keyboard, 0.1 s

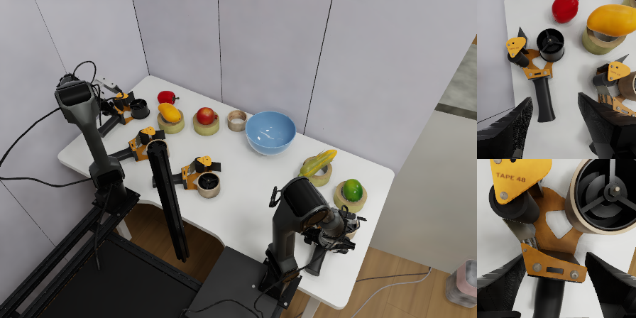R 287 1109 556, 9 95 29, 95 0 -31, 86. L -500 996 1063, 24 88 42, 83 3 -56, 68. Camera 1144, 0 77 63, 100 -1 0

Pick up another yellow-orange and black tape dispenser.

R> x1
